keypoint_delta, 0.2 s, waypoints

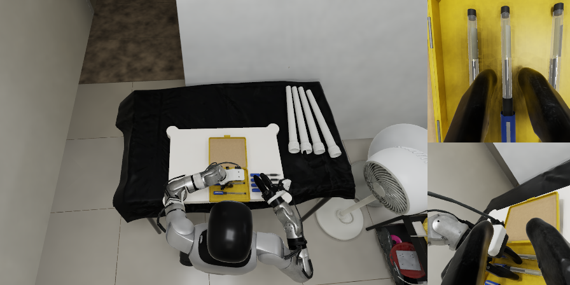R 198 951 369, -50 1 87, 71 58 40, 28. L 99 1095 395, 42 91 7, 3 6 -100, 18. Camera 1155, 2 88 48, 100 -2 0

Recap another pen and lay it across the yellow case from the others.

R500500500497497498503502502 L499506500500499503500500494
